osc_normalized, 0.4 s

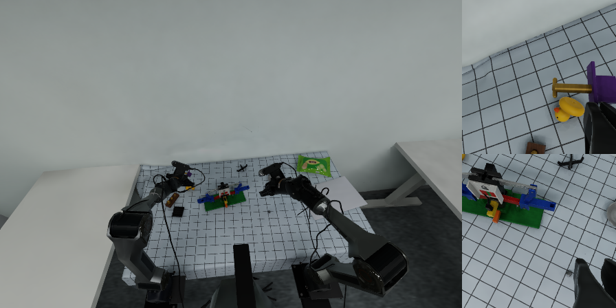R 300 -155 291, 52 23 -83, 41 -91 1, 15. L 451 245 181, 69 -12 -71, -34 -92 -18, 3. Camera -113 7 984, 66 -1 -75, -5 -100 -3

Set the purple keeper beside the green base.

[0.000, 0.000, 0.000, 0.000, 0.000, 0.000, 0.70, -0.329, 0.023, 0.042, 0.007, -0.180, 0.012, 1.00]
